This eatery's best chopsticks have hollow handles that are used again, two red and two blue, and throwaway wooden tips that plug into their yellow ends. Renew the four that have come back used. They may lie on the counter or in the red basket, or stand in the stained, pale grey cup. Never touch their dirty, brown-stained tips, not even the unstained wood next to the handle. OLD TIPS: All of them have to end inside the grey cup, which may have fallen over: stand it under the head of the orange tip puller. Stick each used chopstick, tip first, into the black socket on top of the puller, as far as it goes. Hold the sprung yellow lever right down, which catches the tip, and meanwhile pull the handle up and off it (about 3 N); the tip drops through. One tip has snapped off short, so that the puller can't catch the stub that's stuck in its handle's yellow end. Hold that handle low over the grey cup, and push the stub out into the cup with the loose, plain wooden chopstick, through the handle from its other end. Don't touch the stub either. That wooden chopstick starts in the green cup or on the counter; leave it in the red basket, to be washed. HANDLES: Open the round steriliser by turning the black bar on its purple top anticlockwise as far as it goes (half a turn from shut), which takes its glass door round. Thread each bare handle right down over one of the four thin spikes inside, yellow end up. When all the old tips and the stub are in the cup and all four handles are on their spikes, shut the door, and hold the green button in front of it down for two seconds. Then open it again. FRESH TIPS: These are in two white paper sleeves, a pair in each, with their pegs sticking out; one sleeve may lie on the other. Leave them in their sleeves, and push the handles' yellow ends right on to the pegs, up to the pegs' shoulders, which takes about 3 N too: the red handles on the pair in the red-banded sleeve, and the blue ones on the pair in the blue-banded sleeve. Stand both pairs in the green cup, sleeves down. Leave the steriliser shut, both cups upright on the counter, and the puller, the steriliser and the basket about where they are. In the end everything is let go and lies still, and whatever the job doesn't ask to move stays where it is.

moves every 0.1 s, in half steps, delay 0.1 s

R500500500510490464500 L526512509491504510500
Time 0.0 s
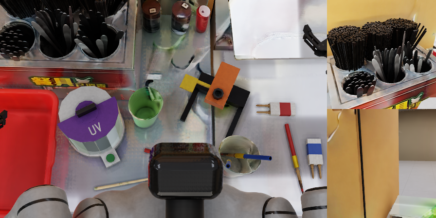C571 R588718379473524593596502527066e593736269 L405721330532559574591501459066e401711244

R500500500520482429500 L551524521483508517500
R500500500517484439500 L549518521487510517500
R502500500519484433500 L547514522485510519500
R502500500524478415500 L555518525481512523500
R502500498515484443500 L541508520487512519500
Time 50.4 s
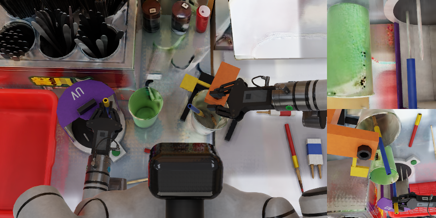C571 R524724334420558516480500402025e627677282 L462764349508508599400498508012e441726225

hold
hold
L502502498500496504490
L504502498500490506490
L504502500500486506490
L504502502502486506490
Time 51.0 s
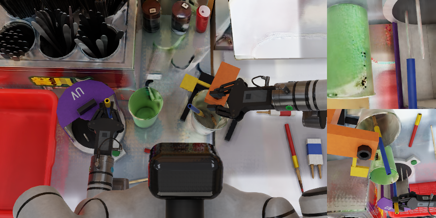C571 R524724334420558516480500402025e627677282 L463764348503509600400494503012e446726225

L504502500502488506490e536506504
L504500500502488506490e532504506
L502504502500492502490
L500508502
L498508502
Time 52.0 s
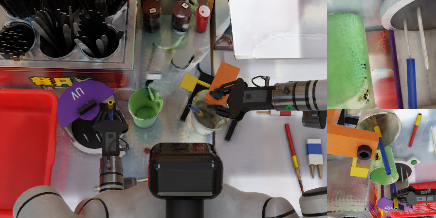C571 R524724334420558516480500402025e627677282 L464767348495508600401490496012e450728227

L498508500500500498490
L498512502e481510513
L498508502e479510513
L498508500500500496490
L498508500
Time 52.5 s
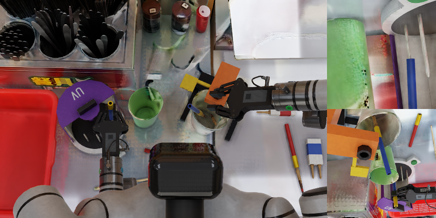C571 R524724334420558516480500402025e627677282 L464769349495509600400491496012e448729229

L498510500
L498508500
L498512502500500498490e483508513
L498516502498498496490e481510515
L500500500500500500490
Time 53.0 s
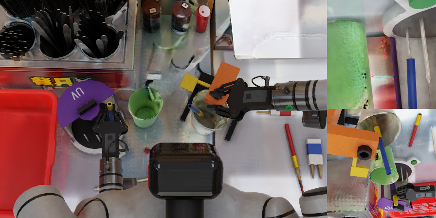C571 R524724334420558516480500402025e627677282 L463771349494508599400494495012e446731231

L500500500500500500490
hold
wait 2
L498502500500500496490
L496502500500498494490
L498506500500500494490
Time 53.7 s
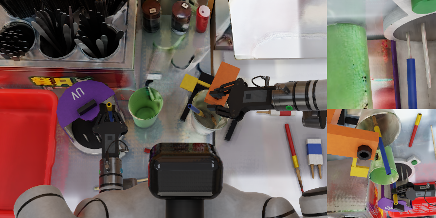C571 R524724334420558516480500402025e627677282 L463772348494509599400495495012e444731232

L498508500e485506513
L498508502500500496490
L498506502
L500508500
L498508500500500496490
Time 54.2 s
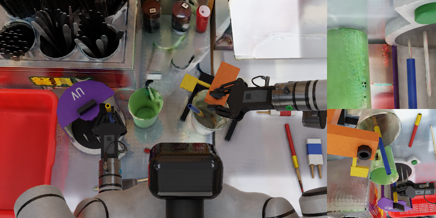C571 R524724334420558516480500402025e627677282 L462774348494509599400498494012e442732234

L500504502e483506515
L500506502e481508517
L500508502
L500508500
L500506500
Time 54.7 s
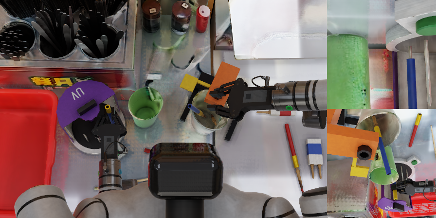C571 R524724334420558516480500402025e627677282 L462777349494510599400500494012e440733236

L502506500
L502506502
L500508502e489508517
L500506502e487508519
hold
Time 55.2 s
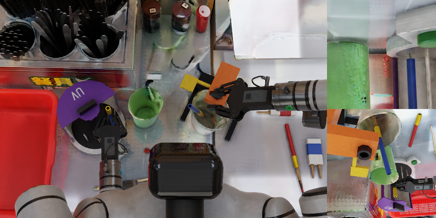C571 R524724334420558516480500402025e627677282 L462779349494510599400500494012e439735239

hold
hold
hold
R504528508507498488500 L500500500502500500514
R507558516515496477500 L500500500502500500513
R505548514515496481500 L502498500500500498511
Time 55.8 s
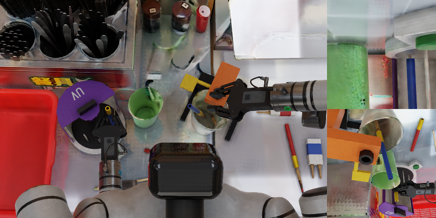C571 R525730336424563518481505402025e626676284 L462780349494509599400500494021e438735239

R501546514515494481500 L505492472
R501554516515494479500 L505490448
R499546514515494481500e488504533 L499492448e489484475
R489532513509496488500e490516534 L498492464e491488484
R480526509504496494500 L497496474
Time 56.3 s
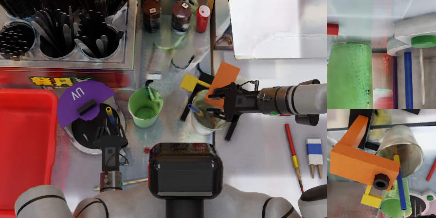C571 R525742339434572522486517402025e624675291 L463778340495509599400501494023e437732236

R480520507 L499496478
R484514505 L499496482
R486512505502498498500 L501496486
R488510505 L501496490
R490508505 L500498492
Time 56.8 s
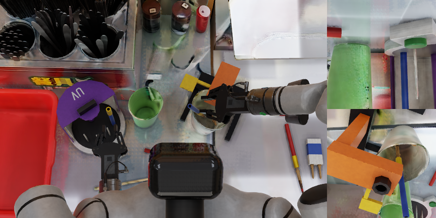C571 R521746340435573522488519403025e622679296 L463777336494509599400500494023e437731233

R492508504 L498498492
R492508504 L501498490
R492508504502500498500 L501498490
R494506504 L500498492
R494500500 Le511496491
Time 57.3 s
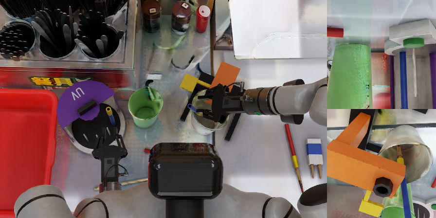C571 R520748341436574523488520403025e621680298 L463776334494509599400500494023e437730232

Le511496491
hold
hold
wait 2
R502516504
R504534508
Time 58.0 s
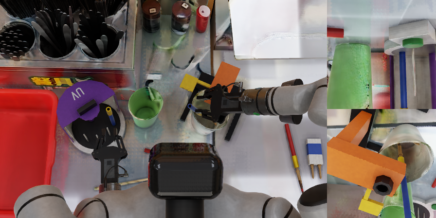C571 R520749341436573523489520403025e621681299 L463776333494509599400501494023e438729231

R502542508
R500540508
R498524506
R494520506
R488520505502500502500
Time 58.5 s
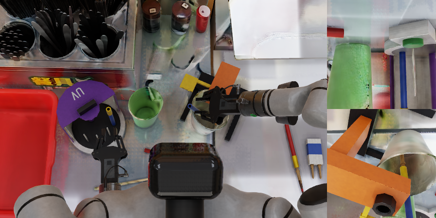C571 R520757343436573523488520403025e620687300 L463776334494509599400501494023e438729231

R486520505
R492510504
R494510504
R492510504
R490512503
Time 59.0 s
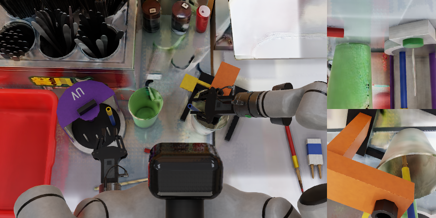C571 R517760344436573523488521403025e619691301 L463776334494509599400501494023e438729231

R490510503
R490510503
R492510502
R498506502
hold
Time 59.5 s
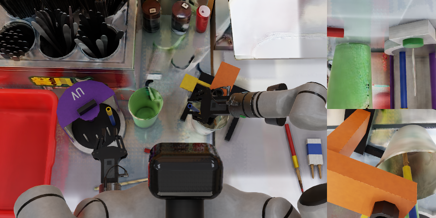C571 R515762344435573523488521403025e617693303 L463776334494509599400501494023e438729231

R500502500500500500474
R500502500500500500474
R502500500498500500485
R502500500498500500490
R502500502500500500490
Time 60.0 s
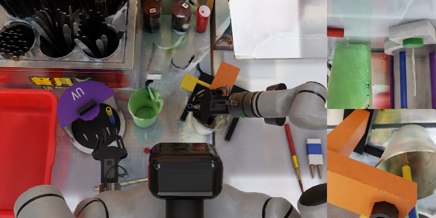C571 R515763344435573523488520403011e617694303 L463776334494509599400501494023e438729231

R502502502500500498490
hold
hold
hold
hold
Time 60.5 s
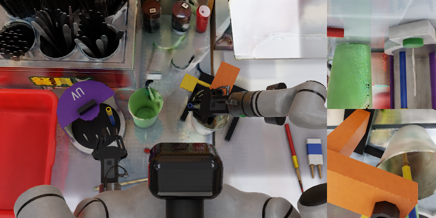C571 R515763345436573523489520403011e616692303 L463776334494509599400501494023e436728230

R494470496 L474468499496508500500
R486440491 L448438499490514497500
R482422493 L436436489482522501500
R486426493 L451446481476530501500
R484426493 L463452480476532501500e388372498
R484426491 L469456482476532501500e399368521
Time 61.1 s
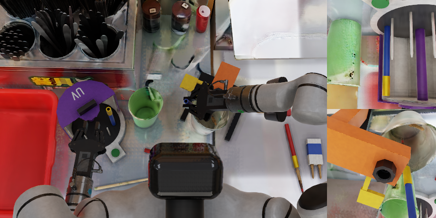C571 R511746342436573522488519403011e615683307 L452759333514521597401505513023e412706228

R484426491e491458512 L479464487478534503500
R484426491e489460511 L482466495480534505500
R484428491 L492468506480534505500
R484428491502500502490 L497470512482532505500
R490452495 L498484508490522505500
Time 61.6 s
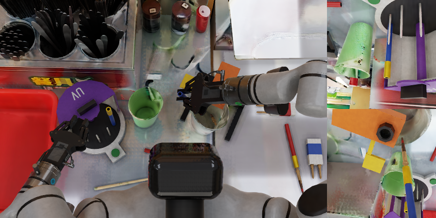C571 R506727340435573523488519403011e613673310 L449750333539537584408511538023e393677241

R498452498496500506490 L503488510492520506500
R504438496489502509490 L509484516488522503500
R504430500487504511490 L511478521490524505500
R526442507489502511490 L519480521492524506500
R541448518493500514490e526524471 L525484521490524505500
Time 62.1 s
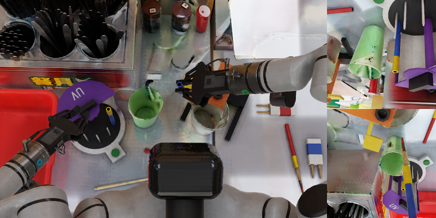C571 R507714339430569519487513402011e614669308 L451746337551545573415515550023e390662257

R551456523491504512490e526530471 L527484521490524505500
R551460523491502512490 L533484524492524506477
R553462525495500512490 L543484528492526506477
R553464525495500512490 L547484528492524506486
R555474527493500514490 L554486531496524508500
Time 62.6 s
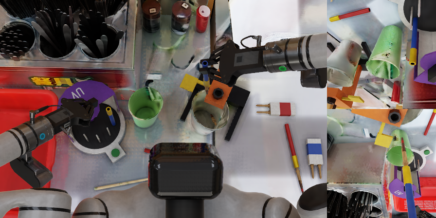C571 R519703346423562516486508401011e619674302 L460742342563553557426521564000e392653271

R557480529491500516490 L564488531494524506500
R555486527489500513490 L567488529494524504500
R533516516493500510490 L571490530498524506500
R514544505496498508490e500552496 L573494528496522506500
R508558502496500506490e498558496 L575494526496520504500
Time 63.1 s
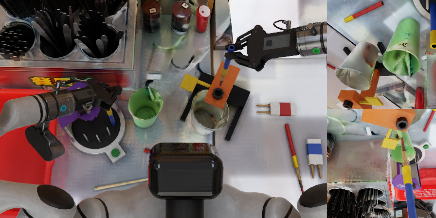C571 R530703352417555512486501401011e620681300 L476742349570560539437525574000e395652286

R504534502 L547492516533542520500e506516532
R500510500 L520494505568562534500e486526497
L492508500578566540500
L496506498574564538500
L498504498576566538500
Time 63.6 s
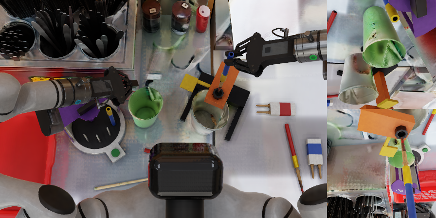C571 R531708352417554512486500401011e620687300 L483740352571561534484467593000e396656291

L496504498576564538500
L498504498576564536500
L498504500576566536500
L498506498574566538500
L498504498576564538500
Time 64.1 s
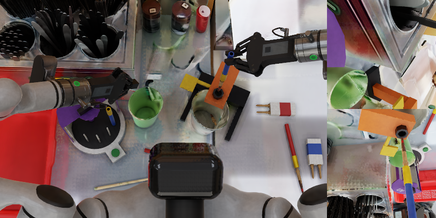C571 R531707352416554512486500401011e620687299 L482740352571561535549421538000e392662288

L498502498576566538500
L498506494574566538500
L498504498576566538500e487544485
L498504498574564536500e487550483
L496508498574564538500
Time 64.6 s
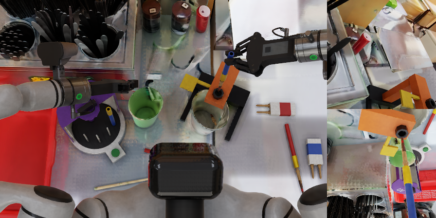C571 R531707352416554512486500401011e620687299 L483740352571561535570444455000e390669286

L498508496574566538500
L500504496576566538500
L498504496574564536500
L528506505539542522500
L557510515502518508500
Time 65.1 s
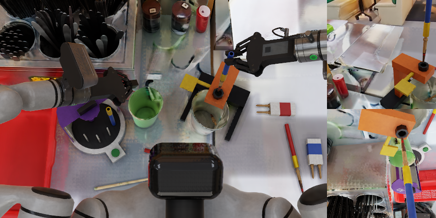C571 R531707352416554512486500401011e620687299 L483741352571561534535512407000e389679285

L575500522496514506500e535512592
L551498513498512504500e527514559
L552506511498510504500
L561514513492508506500
L575508518494512506500
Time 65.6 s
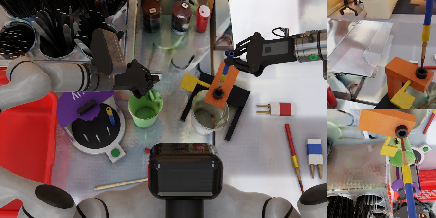C571 R531707352416554512486500401011e620687299 L497743356571566525526509404000e396681301

L554504511498510504500
L550516507496508506500
L552530511491508510500
L558528509491510510500
L548522504492508508500
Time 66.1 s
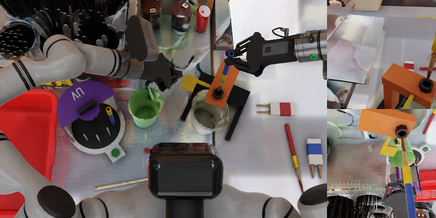C571 R531707352416554512486500401011e620687299 L510747360568571517519505402000e408683316

L528526501494506506500
L514530499496504506500
L506530496496502506500
L506522498e514520507
L504518498498502502500e512518505
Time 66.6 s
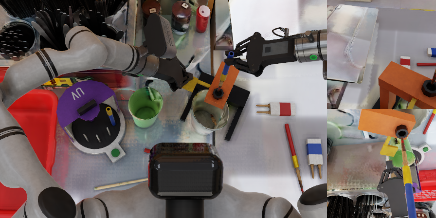C571 R531707352416554512486500401011e620687299 L516753361566575512516502401000e417685322

L502516498
L502514498498502504500
L502514498
L502512498
L500514500498500502500
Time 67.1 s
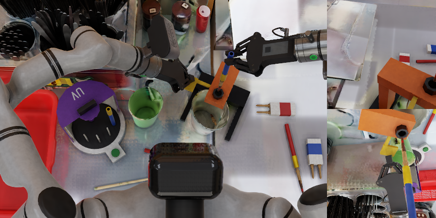C571 R531707352416554512486500401011e620687299 L517757361564576510515501401000e419688323

L500510502
L500506500
hold
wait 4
R502502500
R502504500
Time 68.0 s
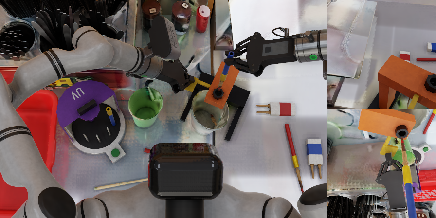C571 R531707352416554512486500401011e620688299 L517758361564576510515500401000e420688324

R502530500
R500554500
R502564500
R500552500
R500544500
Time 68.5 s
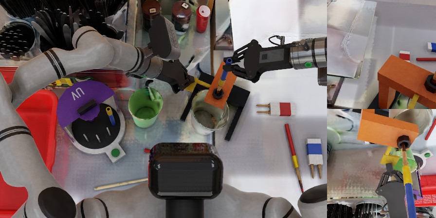C571 R531717352416553512486501401011e620692298 L517758361564576510515500401000e420688324

R500526500
R502522500
R500522500
R502524500
R500520500
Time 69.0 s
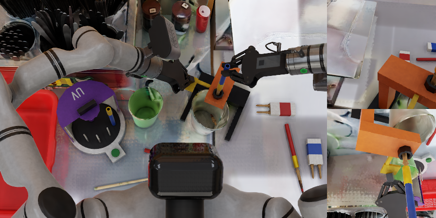C571 R531723352416553512486500401011e620697296 L517758361564576510515500401000e420688324

R502518500
R502518500
R500518500
R500516500
R502510500
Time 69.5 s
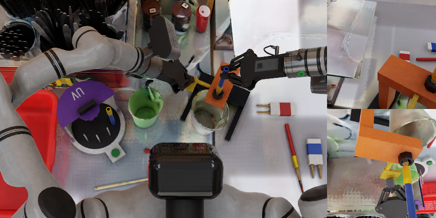C571 R531727352416553512486500401011e619699296 L517758361564576510515500401000e420688324

R502506500
R502504500
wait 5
R500502496
R498504494
R498508496
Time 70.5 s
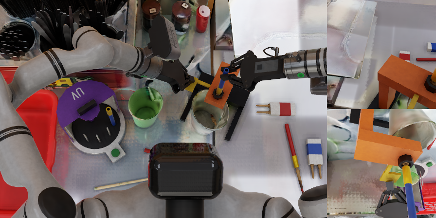C571 R531728351416554512486500401011e619699295 L517758361564576510515500401000e420688324

R498510500
R500510500
R500508500
R500510500
R500514500
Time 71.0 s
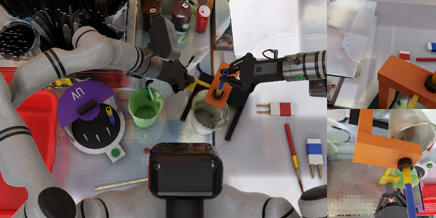C571 R531730351416554512486500401011e619701294 L517758361564576510515500401000e420688324

R498510500
R498508500
R500508498
R500508498
R500508500
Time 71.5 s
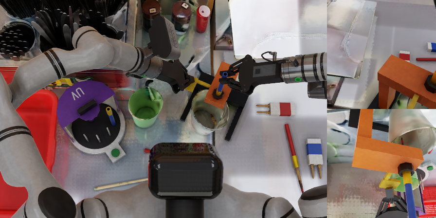C571 R531732351416554512486500401011e619702294 L517758361564576510515500401000e420688324

R498508500
R500510498
R500512498
R502514498
R500500500500500500490
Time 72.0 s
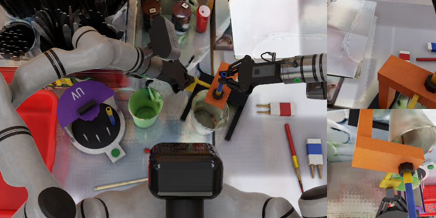C571 R530733352416552512486501401011e619703294 L517758361564576510515500401000e420689323

R500500500
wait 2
L496526500
L492554502
L492552500
L498536498
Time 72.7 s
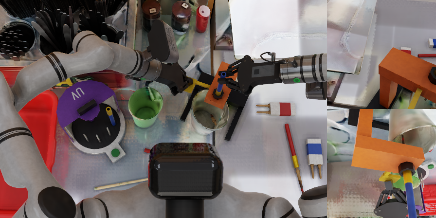C571 R530733352416552512486500401011e619703294 L516765361564576510515500401000e420692323

L500516498
L500508498
R500484500 L498504496
R500466500498500496490 L498504496
R500450500 L498504496
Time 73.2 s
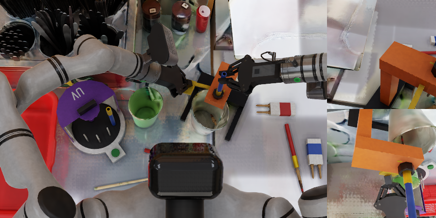C571 R531732352416554512485499401011e619702294 L516766362564576510515500401000e420694323

R496440498 L498504498
R496440500 L498504498
R498444500 L498504498
R488430497 L502468494
R478416491 L506432492
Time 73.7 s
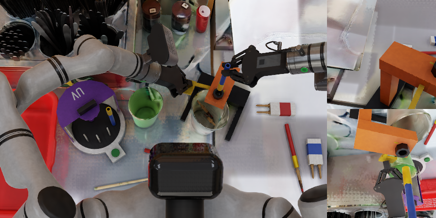C571 R531719351417555512485499401011e620694297 L516766361564576510515500401000e419693322

R482442493 L502414496504498494500
R494478498e495498510 L490422501507494490500
R498494500e496510506 L484430505507490488500e457488474
R496494500 L468444496511486479500e431510444
R496494500 L449464485515482473500
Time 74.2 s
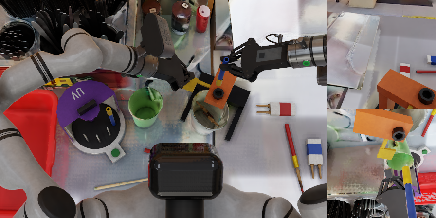C571 R529711350417555512485500401011e620690299 L516747359570570515519502402000e412687318

R473508489 L439486483513480475500
R449522475 L449490483511482477500
R449524473 L461498484509486480500
R451526477 L467498480509486480528
R447534477 L469498474509484476528
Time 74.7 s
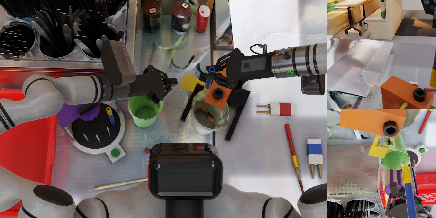C571 R520715346417555512486500401011e619693299 L505743353580552531532508405003e396695296

R453530476 L471500474507486478522e487566395
R451526475 L473500473505486476506e506578382
R445528475 L476500465507486474500
R449526475e481532513 L480502465503486476500
R471508488e486522509 L480500463505486472500
